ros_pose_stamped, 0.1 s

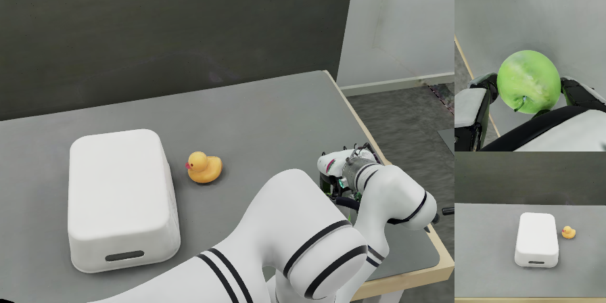R 290 -175 45, -13 8 -99, 96 -24 -15, 72, tips 26 20 157, 23 120 166, 3 66 88, -17 69 82, -37 70 77. Camera -287 144 861, 69 -15 -71, -21 -98 0
pose: {position: {x: 0.2899, y: -0.1755, z: 0.0454}, orientation: {x: -0.787, y: -0.612, z: 0.028, w: 0.071}}
gripper: {position: 0.0723}
thumb: {thumb_x: 0.0257, thumb_y: 0.0204, thumb_z: 0.1567}
index: {index_x: 0.0233, index_y: 0.1196, index_z: 0.1656}
middle: {middle_x: 0.0028, middle_y: 0.0662, middle_z: 0.0879}
ring: {ring_x: -0.0166, ring_y: 0.0690, ring_z: 0.0816}
little: {little_x: -0.0365, little_y: 0.0695, little_z: 0.0769}

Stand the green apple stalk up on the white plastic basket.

pose: {position: {x: 0.2916, y: -0.1761, z: 0.0770}, orientation: {x: -0.786, y: -0.614, z: 0.029, w: 0.065}}
gripper: {position: 0.0565}
thumb: {thumb_x: 0.0258, thumb_y: 0.0201, thumb_z: 0.1566}
index: {index_x: 0.0235, index_y: 0.1202, index_z: 0.1655}
